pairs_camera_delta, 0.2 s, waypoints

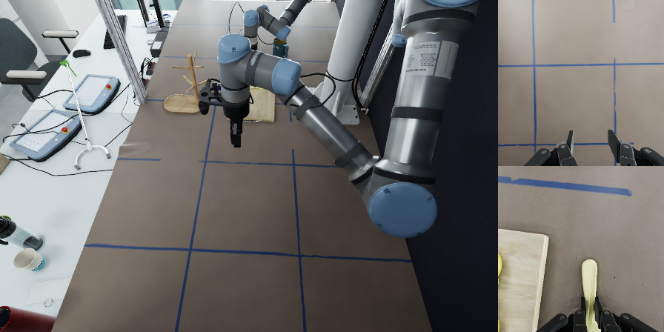R 10 -569 1609, 0 58 82, -6 -81 58, 17. L -36 -88 865, 0 58 81, 5 -81 58, 55. Camera 999, 0 -58 -82

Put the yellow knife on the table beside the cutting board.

R: position x=+0 y=+0 z=+0 rotation rx=+0.1 ry=+0.0 rz=+0.0 grip=+40 | L: position x=+0 y=+0 z=+0 grip=+1
